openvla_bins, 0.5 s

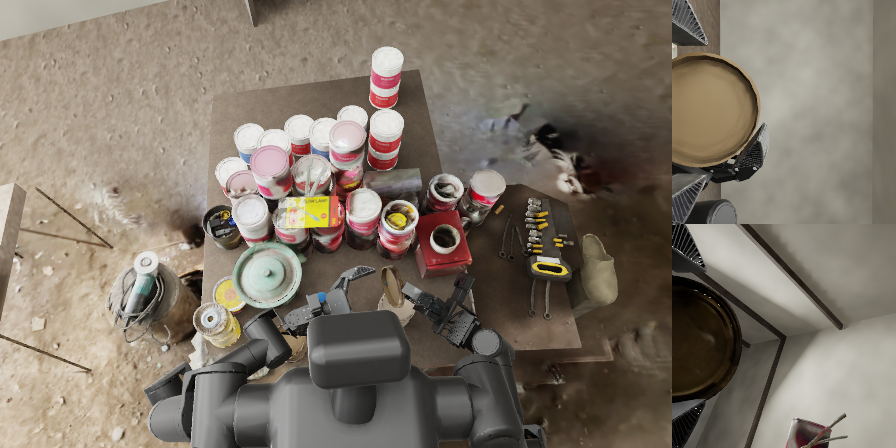R 133 138 1148, -80 -55 -25, -28 -3 96, 105. L 132 159 1147, 93 -36 -4, 31 86 -41, 107. Camera 1443, -2 -43 -90

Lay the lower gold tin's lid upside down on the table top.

128 128 128 128 128 128 201 139 124 128 128 128 128 255
